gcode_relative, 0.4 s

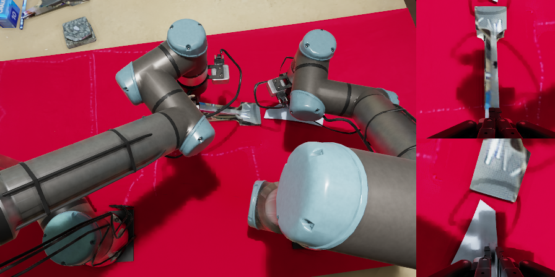R 367 -272 42, 0 0 -100, 97 25 0, 9. L 349 13 129, 0 0 -100, -100 2 0, 1. Camera -14 -5 945, 30 -1 -95, -7 -100 -1

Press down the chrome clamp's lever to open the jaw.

T1 G91 G1 X0.0 Y0.0 Z0.0 A0.0 B0.0 C0.0 S0.0
T2 G91 G1 X0.0 Y4.6 Z-2.8 A0.0 B0.0 C0.0 S0.2
